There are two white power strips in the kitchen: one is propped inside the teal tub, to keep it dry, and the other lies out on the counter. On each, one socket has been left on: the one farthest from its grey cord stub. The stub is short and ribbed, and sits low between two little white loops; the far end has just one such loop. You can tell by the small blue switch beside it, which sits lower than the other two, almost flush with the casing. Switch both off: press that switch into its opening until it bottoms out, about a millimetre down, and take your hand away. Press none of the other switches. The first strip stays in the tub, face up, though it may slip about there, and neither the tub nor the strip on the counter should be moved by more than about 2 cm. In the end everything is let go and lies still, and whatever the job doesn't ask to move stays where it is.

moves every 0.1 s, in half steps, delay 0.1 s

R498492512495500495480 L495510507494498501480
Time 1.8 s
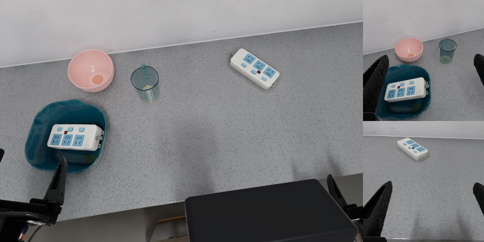C570 R598635272482515597598501518100 L443592271510518598599503489099

R497486524490500488480 L489522517487498504480
R495478546481500481469 L477538531479494507469
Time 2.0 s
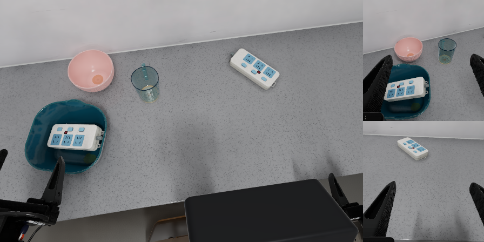C570 R598634273482517597598499519086 L443593271511519598599503488086

R495474560477500476479 L466548541475490508478
R499482546482502485490 L473540534479492505489
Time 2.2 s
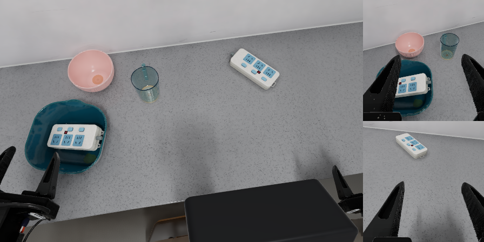C570 R597632277481524595597493521066 L442595274509525596599505489066

R509488550484502488479 L473542532479492503479
R501494533489500490479 L485528520486496502480
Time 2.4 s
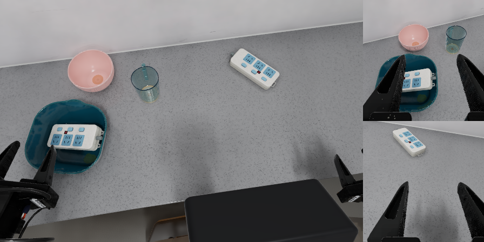C570 R597630282483531594597489521056 L439599277506531595599506491055

R495498518495504495489 L490518511492498501489
R482492530492498489500 L485526518486498502500
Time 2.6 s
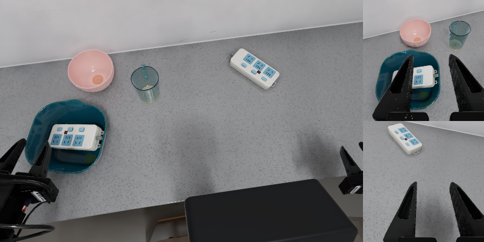C570 R599630285487534593597486519041 L438601278505535594600506492041

R469490544486490486500 L480534525481496505500
R465492562480486483480 L473546532477494503480
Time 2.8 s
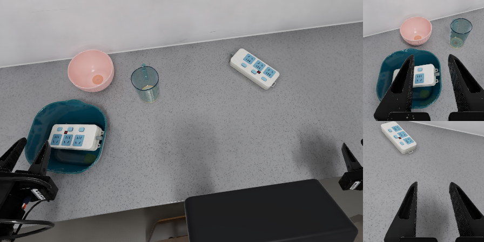C570 R598629288488537592597483519040 L437602280504538592599507492040

R482498570481496479480 L471552534475494502480
R488500571481498479490 L469552534473494502489
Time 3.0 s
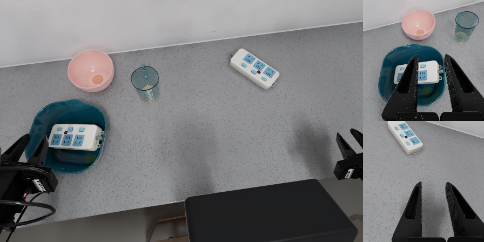C570 R594628294487543589594478524026 L435606282502544590600508494026

R484506570481496479479 L471552534474494500478
R483512572483496481479 L469554534474494500480
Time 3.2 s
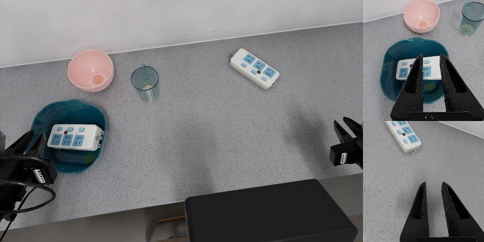C570 R592628303490551586592472528008 L432611286500552585600508495007

R481516572483494481493 L469558532474494500493
R489512547488498486500 L479542521482496499500
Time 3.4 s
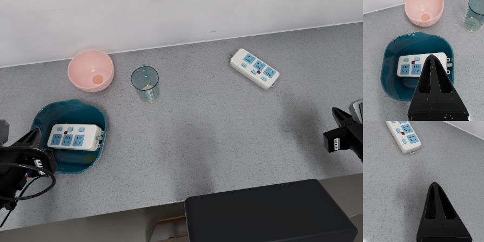C570 R591629308491555583590468531000 L430614288499557582600508496000

R489516545488498488500 L479542521482496499500
R484522554484494484500 L474548523480496499500
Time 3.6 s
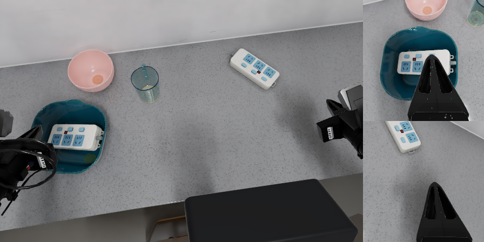C570 R590630313493558581588466533000 L428617290499561579600507497000

R478528568483492481500 L468554528478494499500
R485522548488496486500 L475546519480496497500
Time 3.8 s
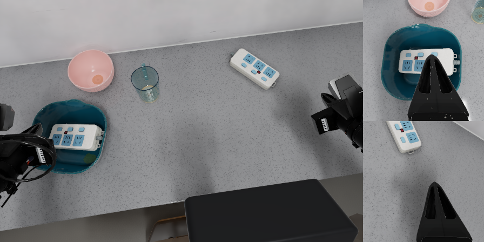C570 R588632319494563578585462537000 L426620292498565576600507497000

R485526544488496488500 L475546519480496497500
R481532550486492484500 L473552522480496497500
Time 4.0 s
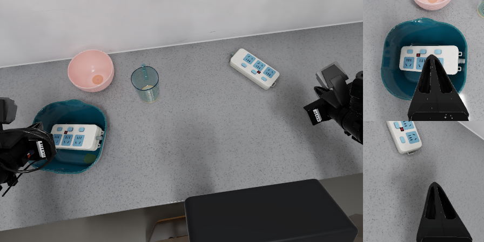C570 R586634324496566575582460540000 L423625294497570571600506499000

R477540561484492482500 L470560524478494497500
R484532542488496488500 L477550517482496497500
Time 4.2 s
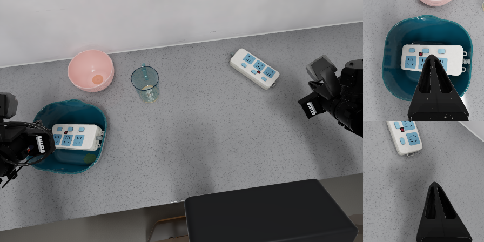C570 R585637329497569572579457544000 L422628296497573569600505500000

R484534540490496488500 L478550515482496495500
R481542544488492486500 L473554516480496495500
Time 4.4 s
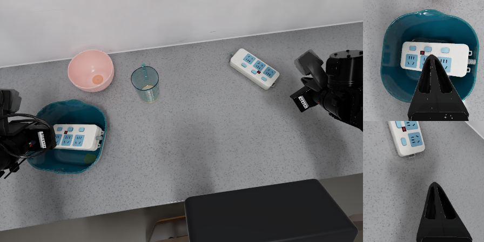C570 R583640333499572569577456547000 L420632298497576565600504501000

R476554551484490484500 L471560518479496495500
R485542534488494488500 L478550513482496495500
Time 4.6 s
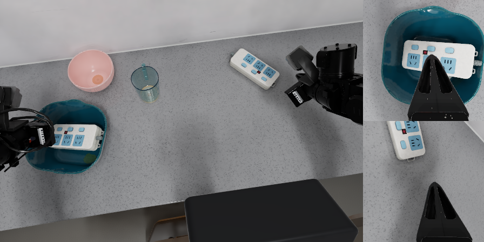C570 R581644338501575566573454551000 L417636300497579561600503502000

R483540532489496490500 L478552511484496496500
R483548536488494488500 L478558513482496495500
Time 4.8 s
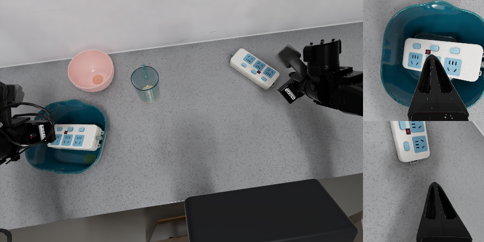C570 R579649342502578563570454554000 L415641301497583556600501503000

R478558539486492486500 L476560513482496495500
R487546522489494490500 L483548508484496496500
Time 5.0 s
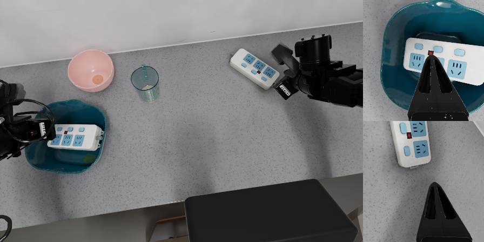C570 R578652345504579561567453557000 L414644303497584554600500504000

R488536516493494493500 L485544504488498496500
R490532515495496493500 L487540504490498497500
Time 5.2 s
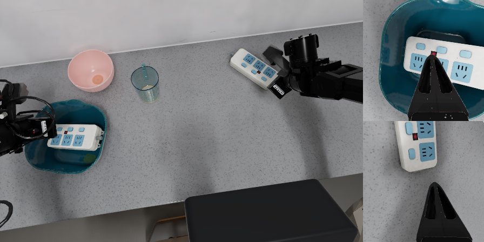C570 R577657347505581558565453560000 L413648303498587550600499505000

R490534515493496495500 L488536502492498499500
R493534509493496495500 L490534503492498499500
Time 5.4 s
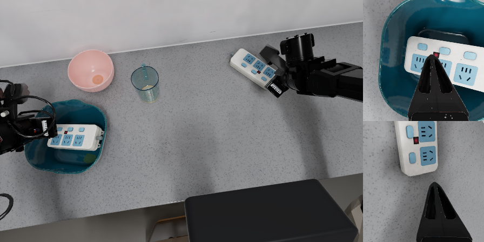C570 R575661349506583556563453562000 L411651304499588548600498506000

R495522507497498495500 L492526501494498499500
R497518504 L492524499494498499500
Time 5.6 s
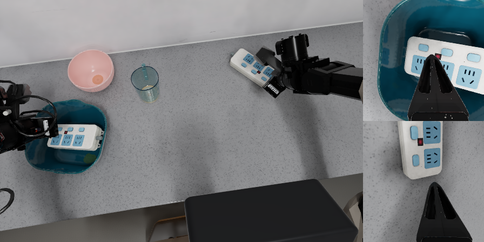C570 R575663350506583555562453563000 L411653304499588547600498506000

R495518503496498497500 L494520499
R498518502 L494520499
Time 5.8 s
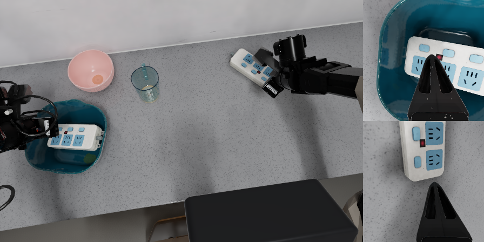C570 R575664350506583555561453564000 L411654305499589546600498507000

R496518501 L494518499496500499500
R498518502496498497500 L494520497494498499500
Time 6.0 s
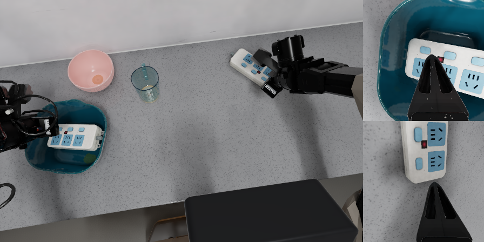C570 R574665351506584554561454564000 L410655305498589546600498507000

R498516502 L494518497
R498508500 L497514495
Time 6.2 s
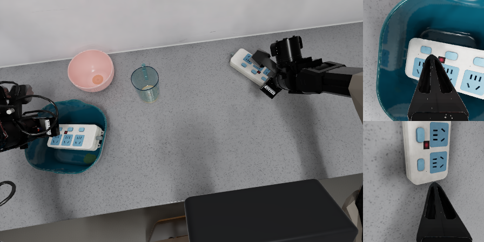C570 R574667351507584554560454565000 L410656305499589545600498507000

L497510495
L498506498
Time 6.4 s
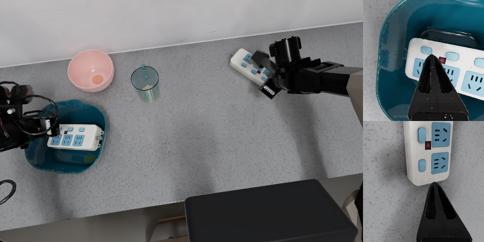C570 R574667351507584553560454565000 L410657305498589545600498507000

L498506498
L499506496
L499508496
L499506496
L499506496
L499506496
L499506496
L498506498
L499506496
L498506498
L498506498
L498506498
L498504498
L498504498
L498504498
L498504498
L498504498
L498504498
L498504498
L498504498
L498504498
hold
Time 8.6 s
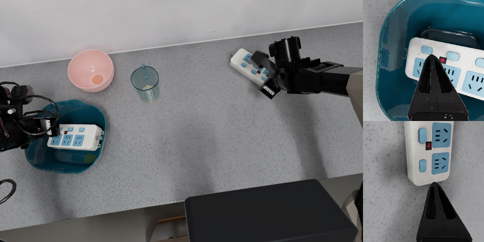C570 R574667351507584553560454566000 L410657305498590544600498508000

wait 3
R499510508 L496514501
R498520516 L492528503
R499528518 L492538501
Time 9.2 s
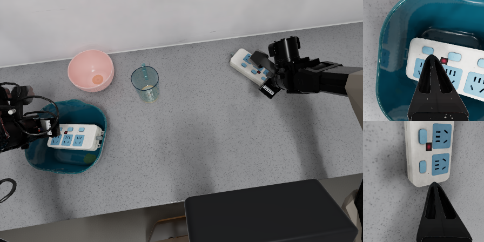C570 R574668351507585553560454566000 L409659305498589545600498508000

R499524518 L494536499
R502518516 L496530499
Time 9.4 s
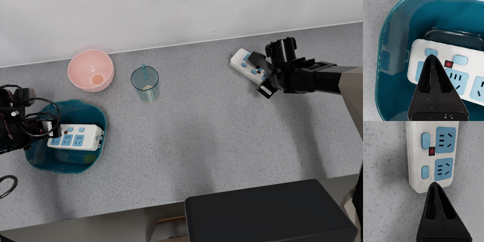C570 R573672353507585552559454566000 L408663305498590544600498508000

R500512514 L496524501
R501510510 L498518502
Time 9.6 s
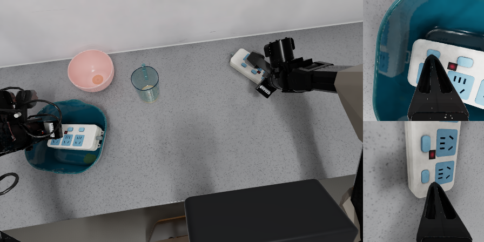C570 R573673354507585553559454566000 L408664306498590544600498508000

R501510508 L498516500
R501510506 L500514500
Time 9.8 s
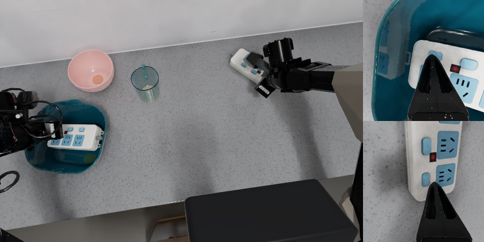C570 R573674355507585553559454566000 L407666306498590544600499508000

R501512506 L500516500
R501512506 L500516500
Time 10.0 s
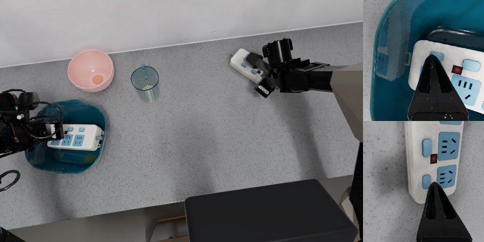C570 R573675355507585553559454566000 L407668306498590544600499508000

R504508503 L500510500
R502504502
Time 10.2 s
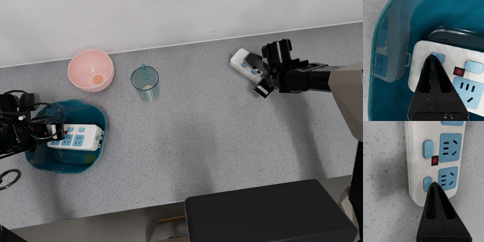C570 R573676355507585553559454566000 L407669306498590544600499508000

hold
hold
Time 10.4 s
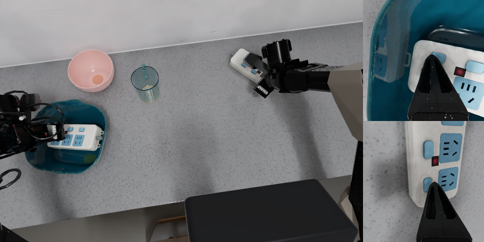C570 R573676356507585553559454566000 L407669305498590544600498508000

hold
R502502502
R502504502
R502508502
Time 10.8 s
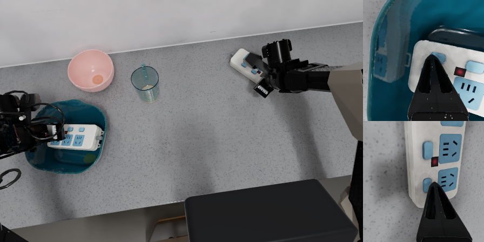C570 R573677356507585553559454566000 L407669306498590544600499508000

R500512500
R500512498
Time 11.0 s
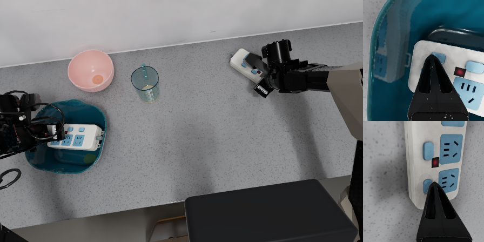C570 R573677356507584553560454566000 L407669306498590544600498508000

R501510496
R501512492
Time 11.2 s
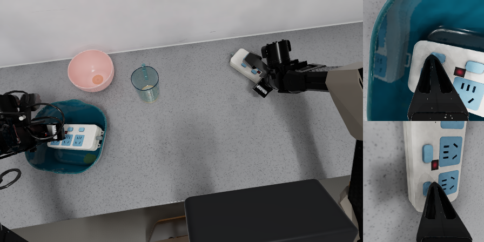C570 R573677357507584554560453565000 L407669306498590544600498508000

R501514490
R501516490
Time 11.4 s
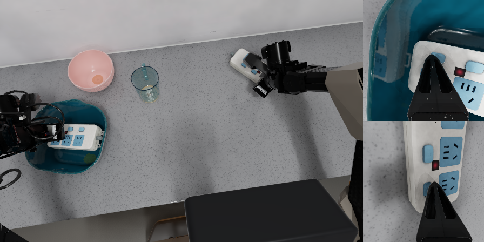C570 R573678357506583555560453565000 L407669306498590544600498508000

R502518488
R502520486
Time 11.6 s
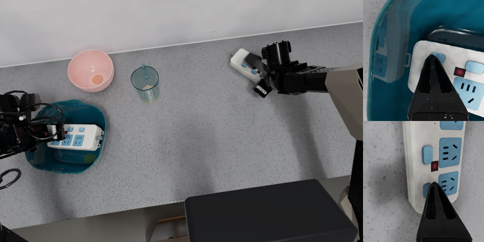C570 R573678357506583556560453564000 L407669306498590544600498508000

R502524484
R503526482494500499500
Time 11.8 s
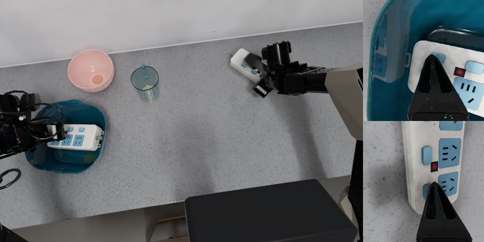C570 R573678357506582556560452564000 L407669306498590544600498508000

R500500500500500500500
hold
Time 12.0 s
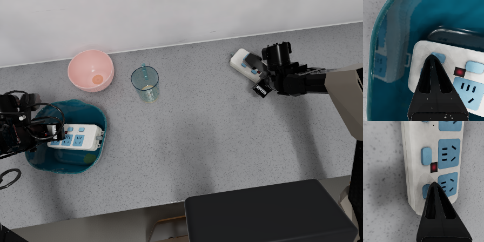C570 R572678357506582557561452563000 L407669306498590544600498508000

hold
R501506496
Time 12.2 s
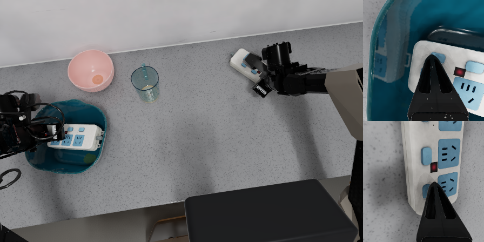C570 R572678357506582557560452563000 L407669306498590544600498508000

R501506496 L502502502
R501506496 L503502505
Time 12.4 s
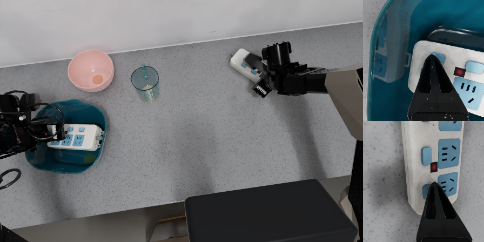C570 R572678357506582557560452563000 L407669306498590544600498508000

R501504496 L506506503
R501506496 L506510501
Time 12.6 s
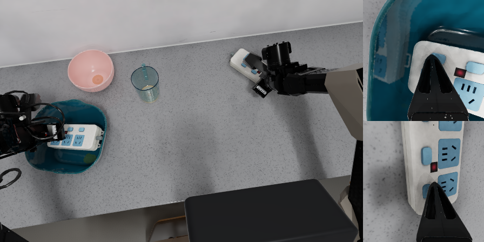C570 R572678357506582557560452563000 L407669306498590544600498508000

R501504496 L506512499
R501504496 L507512495
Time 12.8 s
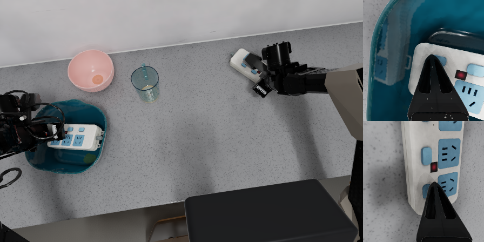C570 R572678357506582557560452563000 L407670306498589545600498508000

R501504496 L505510495
R501504496 L505510495
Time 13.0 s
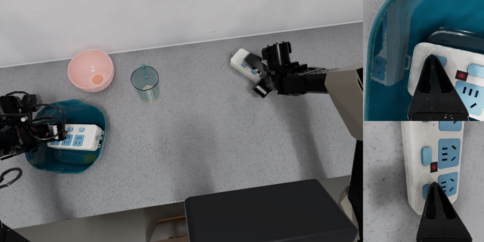C570 R572678357506582557560452563000 L407671306498589545600498508000

R501504496 L505512493
R501504496 L505514491
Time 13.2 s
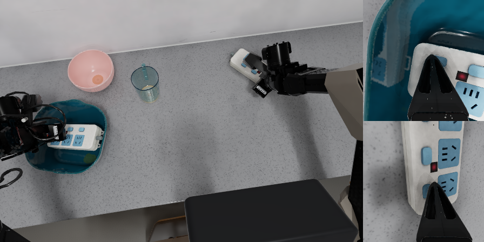C570 R572678357506582557560452563000 L407671306497589546600499508000

R500504498 L506516489
L506518487
